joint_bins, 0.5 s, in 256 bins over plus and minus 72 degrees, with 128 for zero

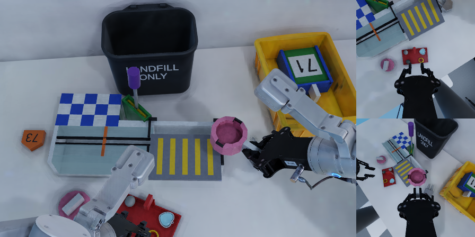R joints 92 66 -101 -105 78 36 12, 487 -160 149, 43 52 -74, 77 -64 0, 10. L joints -89 42 99 -123 -132 31 60, 385 51 103, 41 -24 -88, -50 -87 0, 29. Camera 203 -19 744, 51 -2 -86, -4 -100 0

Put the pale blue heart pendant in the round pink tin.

128 128 128 128 128 128 128 0 130 127 129 127 130 124 130 110
